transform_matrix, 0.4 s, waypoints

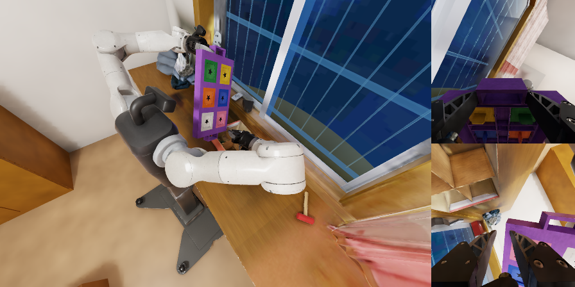R 345 -113 258, 12 95 -29, -91 23 36, 30. L 400 60 577, 5 -100 7, -86 0 50, 76. Camera -110 -435 913, 41 40 -82, 70 -71 0
right matrix: -0.405 -0.906 0.120 0.345 -0.222 0.225 0.949 -0.113 -0.887 0.358 -0.292 0.258; gripper: 0.030
left matrix: 0.500 -0.865 0.045 0.400 0.082 -0.005 -0.997 0.060 0.862 0.502 0.068 0.577; gripper: 0.076

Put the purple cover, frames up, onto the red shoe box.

right matrix: -0.496 -0.867 -0.044 0.230 -0.084 -0.003 0.996 -0.122 -0.864 0.498 -0.071 0.289
left matrix: 0.501 -0.865 0.044 0.400 0.081 -0.004 -0.997 0.060 0.862 0.503 0.068 0.577; gripper: 0.036
